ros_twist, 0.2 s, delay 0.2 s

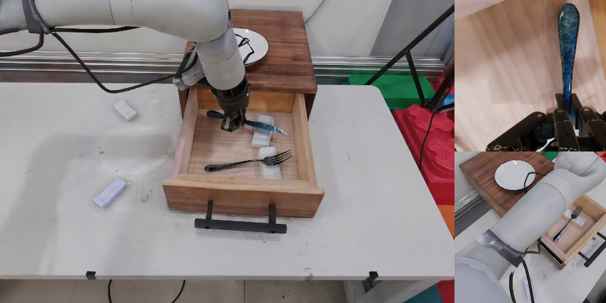R 643 -20 70, 37 -4 -93, 93 3 37, 11. Camera 113 -214 622, 59 25 -77, 41 -91 1

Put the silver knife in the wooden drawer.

twist: {linear: {x: 0.002, y: 0.001, z: -0.025}, angular: {x: 0.00, y: 0.00, z: -0.05}}
gripper: {position: 0.000}
